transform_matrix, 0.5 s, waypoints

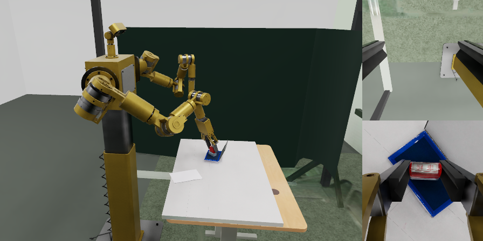R 516 -1 56, 31 28 -91, 68 -73 0, 40. L 354 475 137, 0 -3 -100, 0 -100 3, 91. Camera 482 -1497 774, -10 93 -34, 99 10 0
right matrix: 0.665 0.682 0.305 0.516 0.622 -0.732 0.279 -0.001 0.413 0.004 -0.911 0.056; gripper: 0.040
left matrix: 1.000 0.004 0.003 0.354 0.004 -0.999 -0.034 0.475 0.003 0.034 -0.999 0.137; gripper: 0.091

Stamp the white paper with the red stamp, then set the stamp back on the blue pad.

right matrix: 0.665 0.681 0.306 0.512 0.622 -0.732 0.279 -0.003 0.414 0.005 -0.910 0.067; gripper: 0.000
left matrix: 1.000 0.003 0.003 0.354 0.003 -0.999 -0.035 0.475 0.003 0.035 -0.999 0.137
